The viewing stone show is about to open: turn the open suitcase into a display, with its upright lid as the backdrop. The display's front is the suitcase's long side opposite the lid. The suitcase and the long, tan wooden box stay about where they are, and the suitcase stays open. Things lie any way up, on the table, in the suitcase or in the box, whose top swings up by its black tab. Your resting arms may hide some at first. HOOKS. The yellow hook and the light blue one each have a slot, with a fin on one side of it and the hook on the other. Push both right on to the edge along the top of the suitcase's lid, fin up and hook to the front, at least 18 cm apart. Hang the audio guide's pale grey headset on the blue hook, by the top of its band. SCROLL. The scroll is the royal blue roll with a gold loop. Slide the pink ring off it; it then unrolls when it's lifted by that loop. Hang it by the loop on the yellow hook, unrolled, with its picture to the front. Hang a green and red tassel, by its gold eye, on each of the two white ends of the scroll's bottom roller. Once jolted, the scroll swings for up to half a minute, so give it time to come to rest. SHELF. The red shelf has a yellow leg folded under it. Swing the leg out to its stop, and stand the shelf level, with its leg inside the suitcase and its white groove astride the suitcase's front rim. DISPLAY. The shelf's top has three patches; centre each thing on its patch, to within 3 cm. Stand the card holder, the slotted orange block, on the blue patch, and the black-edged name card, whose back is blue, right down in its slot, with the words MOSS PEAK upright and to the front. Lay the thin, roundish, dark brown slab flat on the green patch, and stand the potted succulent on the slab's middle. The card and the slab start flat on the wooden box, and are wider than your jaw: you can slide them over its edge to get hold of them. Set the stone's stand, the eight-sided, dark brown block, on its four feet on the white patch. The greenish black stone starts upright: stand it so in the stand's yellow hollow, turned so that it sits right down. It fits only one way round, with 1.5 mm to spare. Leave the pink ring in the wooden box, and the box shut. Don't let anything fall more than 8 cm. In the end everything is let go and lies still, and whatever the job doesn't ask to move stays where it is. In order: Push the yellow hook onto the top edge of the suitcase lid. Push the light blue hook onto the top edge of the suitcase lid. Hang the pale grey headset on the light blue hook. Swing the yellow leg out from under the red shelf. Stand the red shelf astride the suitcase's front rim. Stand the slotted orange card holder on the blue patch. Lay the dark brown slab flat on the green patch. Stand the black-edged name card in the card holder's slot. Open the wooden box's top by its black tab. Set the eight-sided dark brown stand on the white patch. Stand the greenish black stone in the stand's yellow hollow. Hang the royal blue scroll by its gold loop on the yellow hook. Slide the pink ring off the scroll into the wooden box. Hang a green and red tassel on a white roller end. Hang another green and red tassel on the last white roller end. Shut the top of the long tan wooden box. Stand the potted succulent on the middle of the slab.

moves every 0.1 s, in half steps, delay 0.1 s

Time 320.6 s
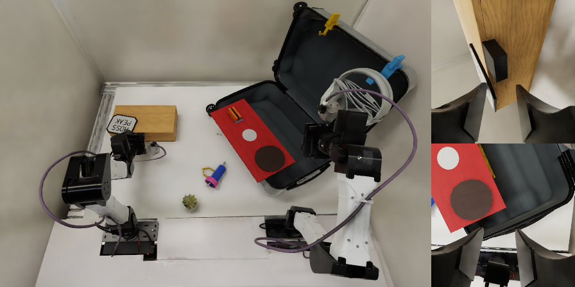C559 R578661346496572570600500505045 L406719392499545589500589455041

L498478517507498501500
L497480515505498502500
L496488509
L497496502
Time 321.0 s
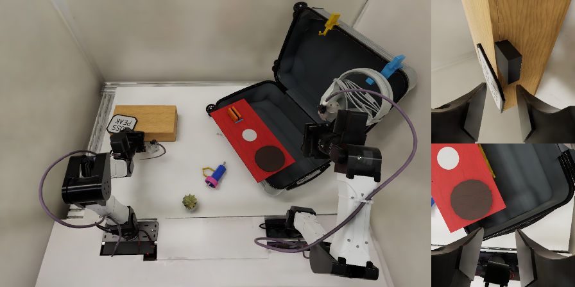C559 R578661346496572570600500505045 L406716394499542591499591458041

hold
L499504498
hold
hold
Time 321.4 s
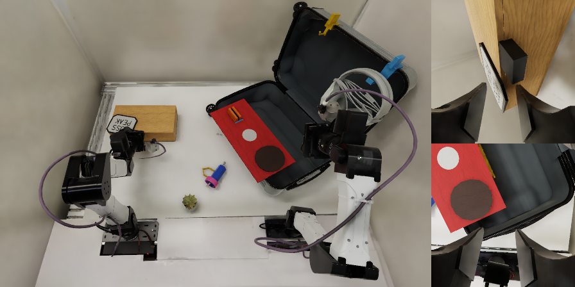C559 R578661346496572570600500505045 L406716394498542591499591458041

hold
L499496498499500498496
L500488500
L500476500499500498488
L504464502500500500490
